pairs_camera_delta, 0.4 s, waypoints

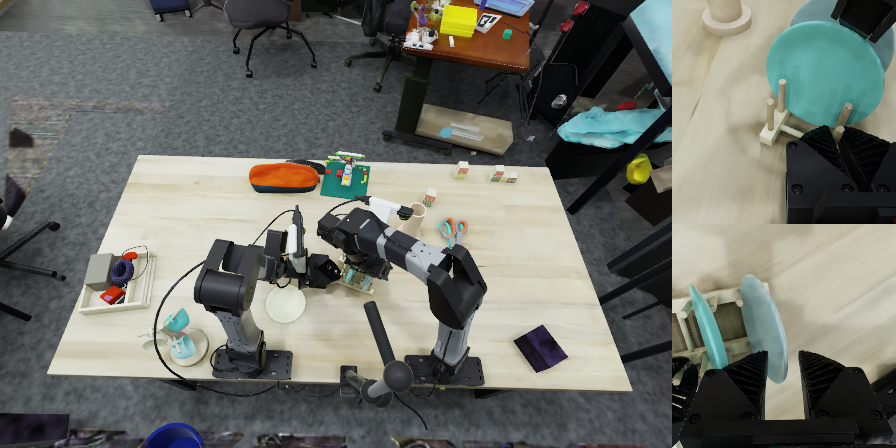R 105 131 978, 32 41 85, 85 27 -45, 28. L 3 142 1034, 93 14 35, 7 84 -53, 6. Camera 1004, 2 -53 -85

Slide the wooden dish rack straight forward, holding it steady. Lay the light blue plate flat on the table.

R: position x=+2 y=-2 z=-3 rotation rx=+0.3 ry=-0.1 rz=+0.3 grip=-28 | L: position x=-5 y=+5 z=+8 rotation rx=-0.4 ry=-2.0 rz=-0.3 grip=-6
